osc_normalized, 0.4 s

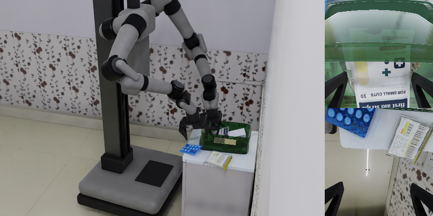R 415 -197 136, 17 7 -98, 96 20 18, 87. L 457 -15 67, 23 5 -97, -17 99 1, 84. Base. Camera 844 -1651 1091, -33 82 -47, 93 38 0

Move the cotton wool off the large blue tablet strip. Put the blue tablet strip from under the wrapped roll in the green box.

[-0.148, 0.064, -0.026, -0.178, -0.057, 0.409, -0.98, -0.020, -0.059, 0.108, -0.029, 0.009, -0.017, -0.86, 0.000, 0.000, 0.000]
